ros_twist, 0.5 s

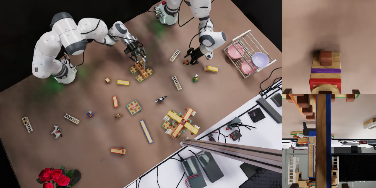R 284 56 159, 97 7 -24, -8 100 -1, 48. L 432 401 51, -16 -49 -86, 95 -32 0, 66. Camera 724 -233 1329, -19 12 -97, 53 85 0

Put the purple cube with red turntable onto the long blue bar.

right_twist: {linear: {x: 0.000, y: 0.000, z: 0.001}, angular: {x: 0.00, y: 0.00, z: 0.00}}
right_gripper: {position: 0.048}
left_twist: {linear: {x: 0.000, y: 0.000, z: 0.000}, angular: {x: 0.00, y: 0.00, z: 0.00}}
left_gripper: {position: 0.066}
